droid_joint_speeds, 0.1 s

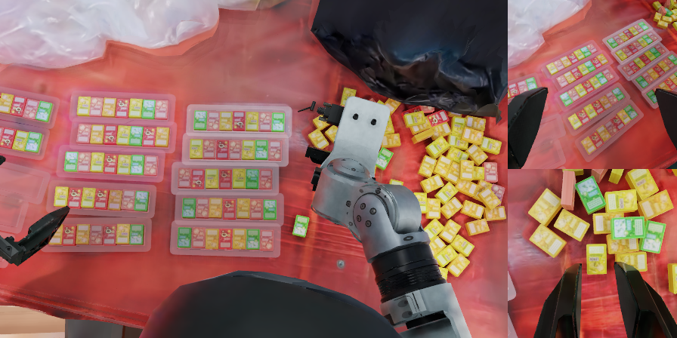R joints -48 0 24 31 59 44 -47, 310 -31 29, 44 -2 -90, -4 -100 0, 22. L joints 18 18 57 -39 -4 46 -78, 152 276 180, 74 -32 -59, -36 -93 5, 82. Camera 103 27 799, 21 6 -98, 29 -96 0

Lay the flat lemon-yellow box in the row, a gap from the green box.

[-0.01, 0.02, 0.04, 0.16, -0.07, -0.11, 0.12, 0.73, 0.00, 0.00, 0.00, 0.00, 0.00, 0.00, 0.00, 0.00]
